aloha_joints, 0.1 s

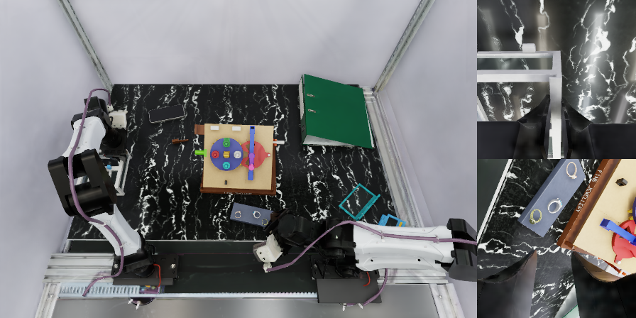R joints 78 48 25 -27 14 -59, 116 -94 104, 38 56 -73, 59 46 66, 40. L joints 18 103 79 -50 5 17, 345 418 100, 29 0 -96, 1 -100 0, 11. Camera -178 10 968, 51 1 -86, 0 -100 -1
[0.319, 1.804, 1.379, -0.874, 0.081, 0.297, 0.13, 1.363, 0.833, 0.444, -0.474, 0.247, -1.038, 0.46]

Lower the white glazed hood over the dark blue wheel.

[0.311, 1.813, 1.390, -0.884, 0.078, 0.292, 0.00, 1.363, 0.833, 0.444, -0.474, 0.246, -1.038, 0.46]
